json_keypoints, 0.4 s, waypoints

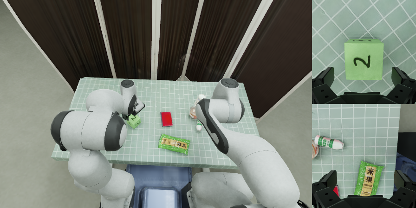R 322 -250 288, -4 -3 -100, -100 -2 4, 85. L 451 202 115, 0 0 -100, -77 63 0, 85. Camera -126 46 1135, 55 0 -83, 4 -100 2
{"right": {"points": [327.1, -247.0, 407.9, 374.9, -249.1, 286.0, 270.0, -251.4, 290.1]}, "left": {"points": [450.8, 201.3, 235.4, 410.3, 235.0, 115.5, 491.4, 168.5, 115.3]}}

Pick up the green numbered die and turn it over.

{"left": {"points": [448.7, 200.9, 173.9, 408.2, 234.4, 53.9, 489.4, 168.0, 53.8]}}
